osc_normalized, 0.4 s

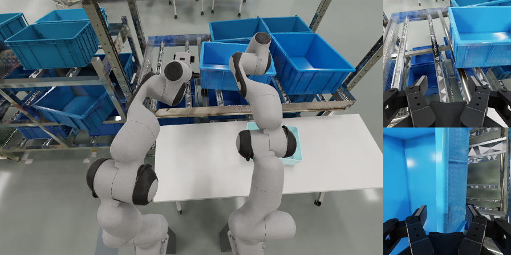R 828 -321 332, 40 0 -91, -91 13 -40, 61. L 701 16 432, 69 -15 -71, -21 -98 0, 63. Camera -104 6 1182, 54 0 -84, -4 -100 -3

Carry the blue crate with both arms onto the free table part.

[0.082, -0.005, -0.177, 0.000, 0.000, 0.000, -0.33, 0.002, 0.006, 0.000, 0.000, 0.000, 0.000, -0.47]
